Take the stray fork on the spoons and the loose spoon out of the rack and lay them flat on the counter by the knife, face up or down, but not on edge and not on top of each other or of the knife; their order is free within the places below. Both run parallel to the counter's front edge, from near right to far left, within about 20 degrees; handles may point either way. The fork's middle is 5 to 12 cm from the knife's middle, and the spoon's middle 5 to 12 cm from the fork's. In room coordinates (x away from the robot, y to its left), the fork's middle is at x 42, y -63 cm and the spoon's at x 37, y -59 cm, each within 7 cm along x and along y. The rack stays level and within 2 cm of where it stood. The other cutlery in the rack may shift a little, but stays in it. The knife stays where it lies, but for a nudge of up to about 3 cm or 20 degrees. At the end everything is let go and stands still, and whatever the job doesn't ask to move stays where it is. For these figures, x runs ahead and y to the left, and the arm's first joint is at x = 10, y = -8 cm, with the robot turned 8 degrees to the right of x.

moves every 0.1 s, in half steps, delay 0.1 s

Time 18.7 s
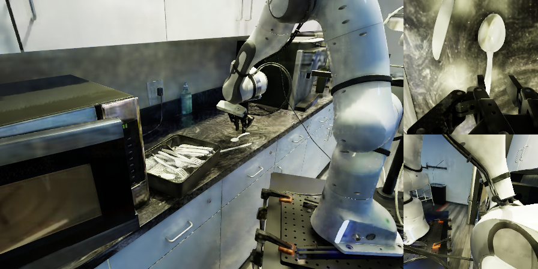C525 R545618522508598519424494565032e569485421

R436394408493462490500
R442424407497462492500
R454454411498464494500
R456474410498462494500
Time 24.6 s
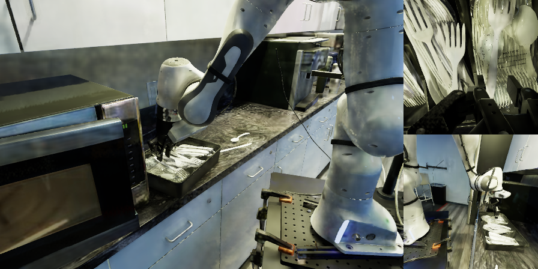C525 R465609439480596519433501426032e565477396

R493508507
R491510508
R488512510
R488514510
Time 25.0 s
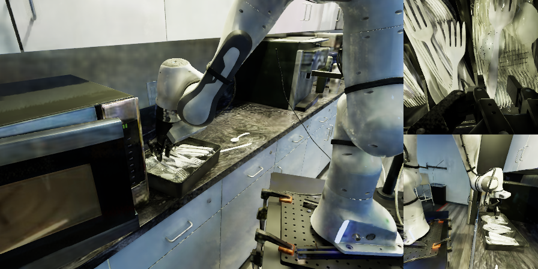C525 R464610440481596519433501426032e564478396

R488512510
R488514510
R488514510
R489512509
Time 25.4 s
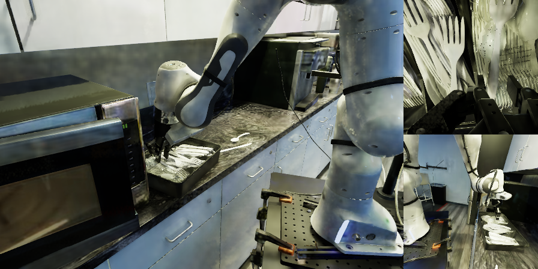C525 R463611441481596519433501426032e561479397

R491514508
R493516507
R496518505
R498518504
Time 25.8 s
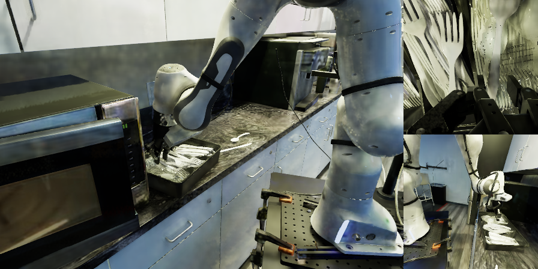C525 R461614441481596519433501426032e559480398

R498518504
R498518504
R499520503
R500500500
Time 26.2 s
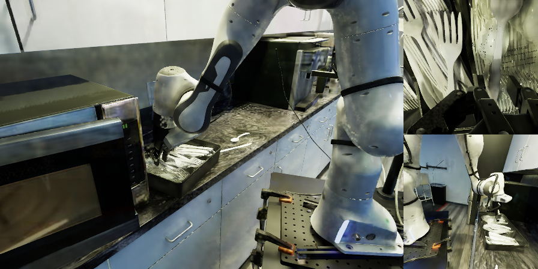C525 R461615442480596519433501426032e558481398

R500500500
hold
hold
R502500499500500500468
R502500499500500500468
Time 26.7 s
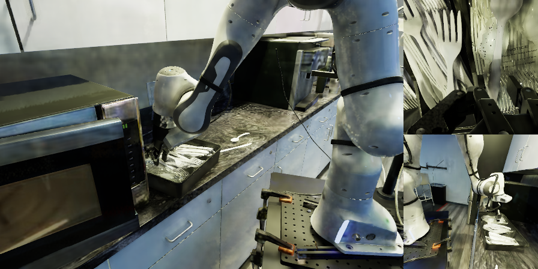C525 R461615442480596519433501426031e558481398

R502500499500500500470
R504502499500500500480
R504502499500500500486
R504502499500500500486
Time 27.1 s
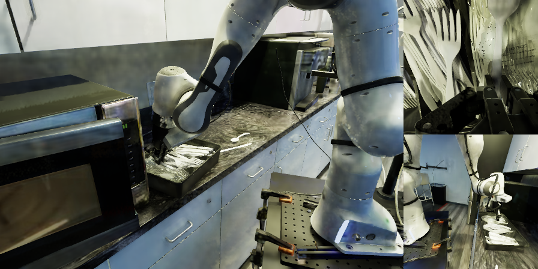C525 R460615442480596519433501426014e558481398

R504502499500500500486
R504502499
R504502499
R504502499
R504502499
R504502499
R504502499
R504502499
R504502499
R504502499
R504502499
R504502499
R504502499
R507476496
R512450492
R530424509499510498490
R552402526499520498490
R568416546499530498490
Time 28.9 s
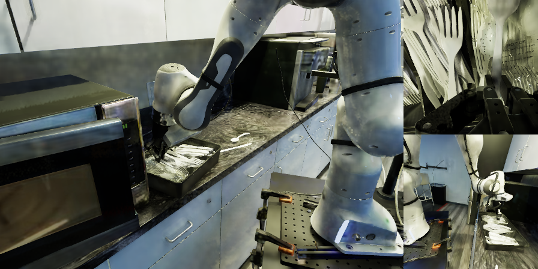C525 R462610443480596520430501428014e561479397

R578438557497536499490
R578464561496536498490
R578482564496536498490
R574486566496538498490
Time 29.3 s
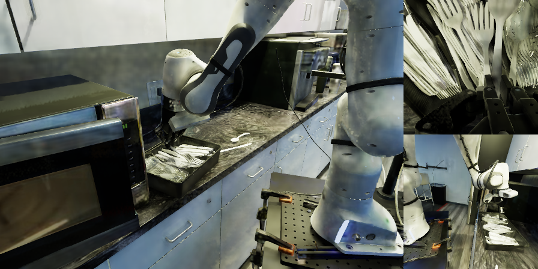C525 R472604454484596523418500442014e568476397

R570486564498538497490
R569484565499538498490
R567482566499538498490
R566482565497536499490
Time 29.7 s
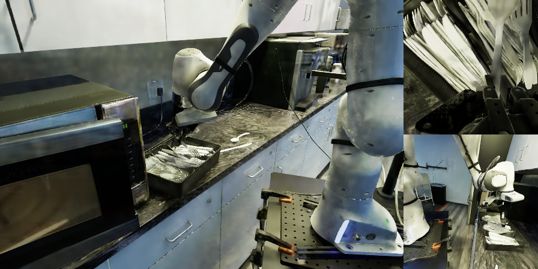C525 R481604465489596525409500459014e570476399

R569482565497536499490
R567480566497538499490
R566480565497538499490
R564480566496538498490
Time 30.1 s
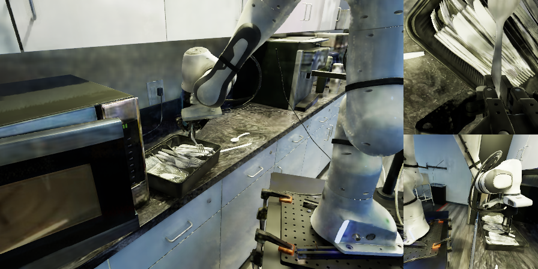C525 R490604475493596526403500475014e572476401

R561480568498538497490
R557480570498538497490
R556482571497538499490
R555484574497538499490
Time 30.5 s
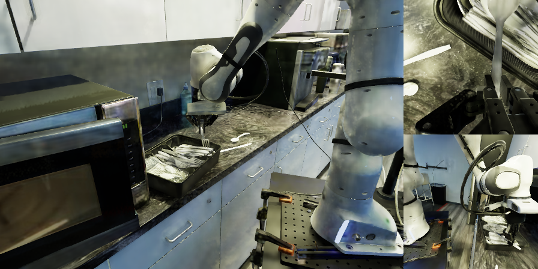C525 R501603486499596526400500496014e573476403

R554488575497538499490
R552492576496538498490
R549494575496540498490
R546496575494538499490
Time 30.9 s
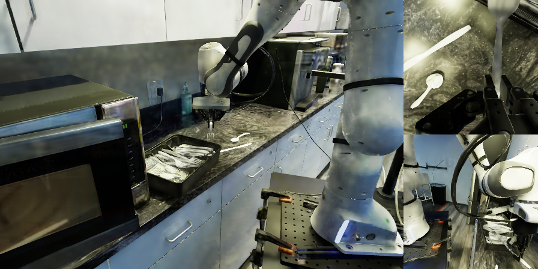C525 R510602496503596526401500513014e574476405

R546500575494540499490
R547502577494540499490
R545504576494538499490
R545514576496538501490
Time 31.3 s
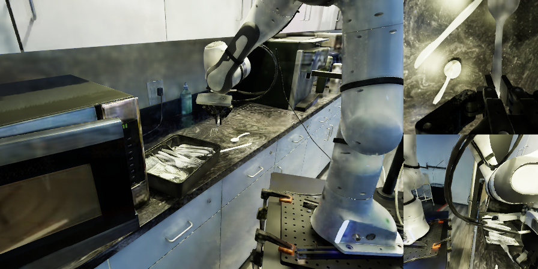C525 R521603508509597524406500534014e571478409

R544522574496538501490
R544530574494540499490
R536546567494536499490
R530558561496534501490
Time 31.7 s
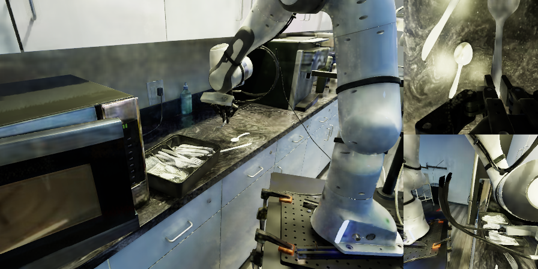C525 R530607519513597522414500551014e567482415

R524568556497530499490
R512556545497524499490
R505552540498518501490
R499546534499516503490
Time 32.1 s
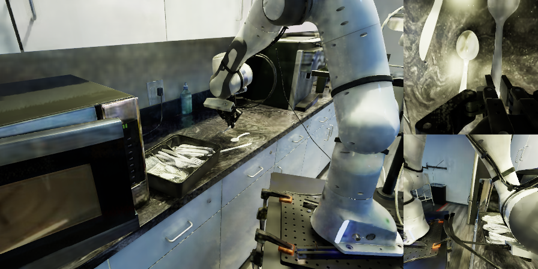C525 R536617524518597519421503562014e562488421

R497540533499514506490
R496532527499512506490
R494526523498508504490
R489522519498506504490
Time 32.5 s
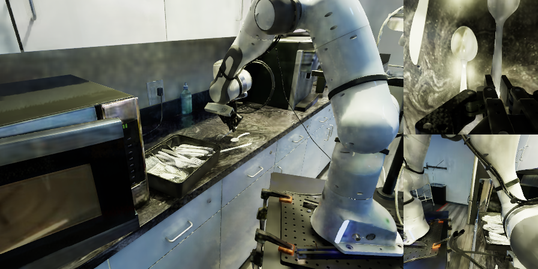C525 R538622527519597518425503566014e559492424

R484514515499506506490
R483514514499504506490
R483514511499504506490
R483512511499504506490
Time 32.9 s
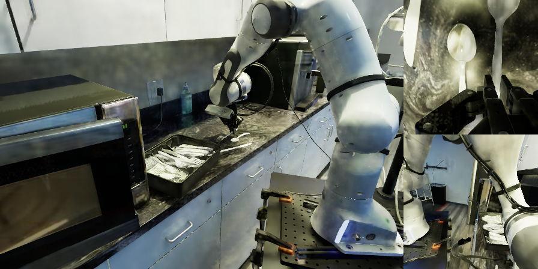C525 R538624528520596518426503567014e558493426

R482516509499504506490
R482518509497502507490
R481516508497502507490
R481510508497502507490
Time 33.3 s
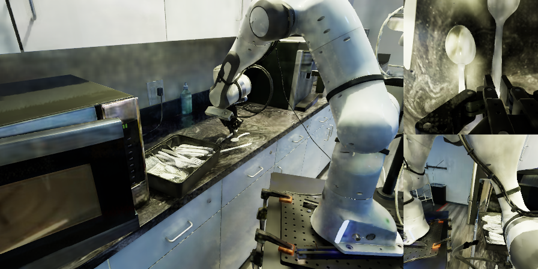C525 R539627528520596518427503568014e557495426

R481504508497500507490
R480500506497500507490
R480500506497500507490
R480500506497500507490
R480500506497500507490
R480500506497500507490
R480500506497500507490
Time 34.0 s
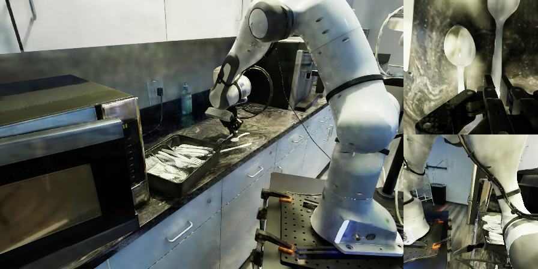C525 R538628529520596518427502569014e557495427

R484500505
R491500504
hold
hold
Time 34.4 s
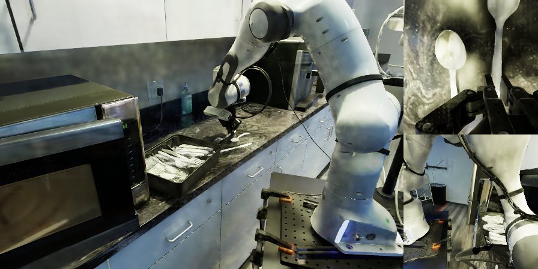C525 R536628530517597517427500569014e557496428

R502500496
R502500496
R502500496
R502500496
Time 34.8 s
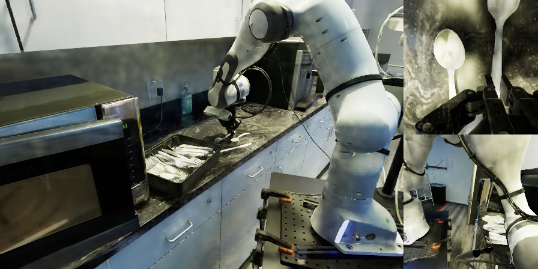C525 R536628530517597517427501568014e557496428

R502498496
R502498496
R502498496
R502498496
R502498496
R502498496
R502498496
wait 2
R501498497500500500516
R499498498500500500516
R499498498500500500516
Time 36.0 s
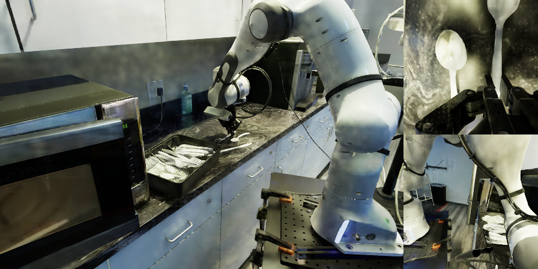C525 R536628529517597517427501568021e557496428

R499498498500500500508
hold
hold
hold
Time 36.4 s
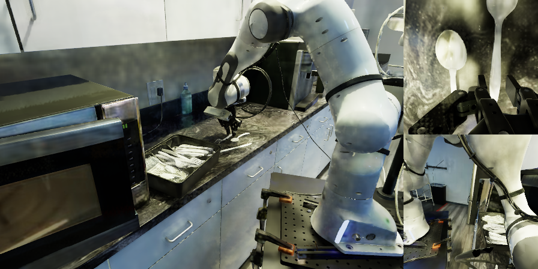C525 R536628529517597517427501568030e557495428

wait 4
R499478498
R499456498
R489426486500500500513
R479400471502500499513
R464388452502500499531
R453388435502500499521
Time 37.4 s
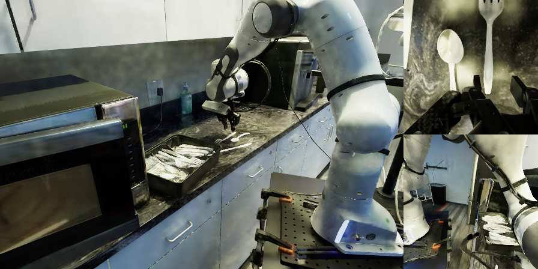C525 R533619528517597516426501568042e559492424

R453396423502502499537
R456406421503504498529
R471426433503504498527
R482444447503506498518
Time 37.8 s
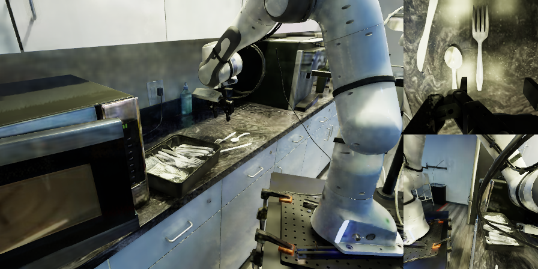C525 R523603519516597516425501567074e563485416

R501468468503506498509
R512488482503506498500
R519498492503504498500
R518502495503504498500
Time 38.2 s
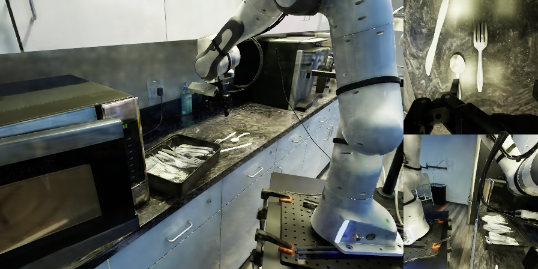C525 R519597514516597515426501567087e566482412

R517502496505504497500
R513500498505504497500
R512500497505504497500
R512500497
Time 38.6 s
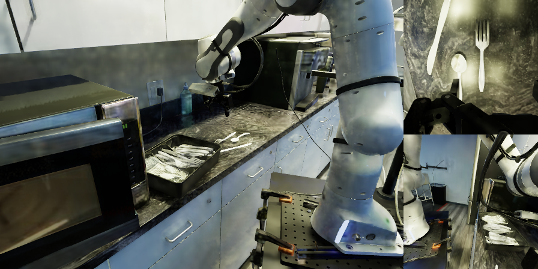C525 R520598514516597515426502567087e566481412

R512500497
R512500497
R512500497
R509500496
R505500497
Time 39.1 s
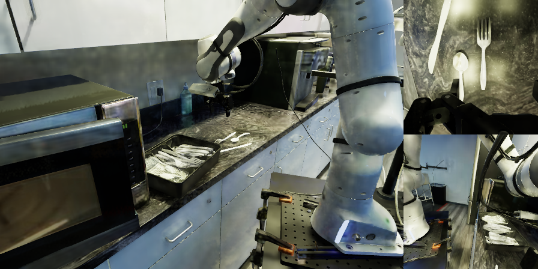C525 R521598514518597516427502568087e566481412

hold
hold
R498500504
R498500504
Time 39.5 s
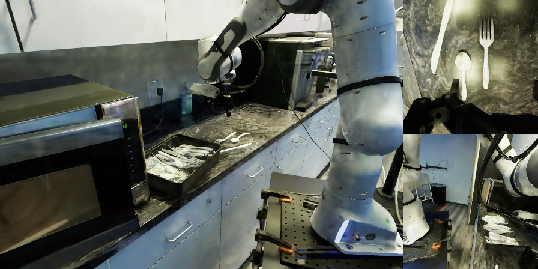C525 R522598513518597517427502569087e566481411

R498500504
hold
hold
hold
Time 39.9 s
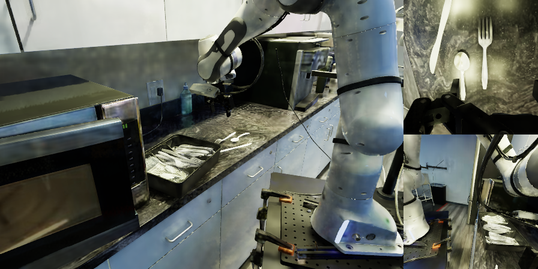C525 R522597514518597517427501569087e566481411

hold
hold
hold
hold
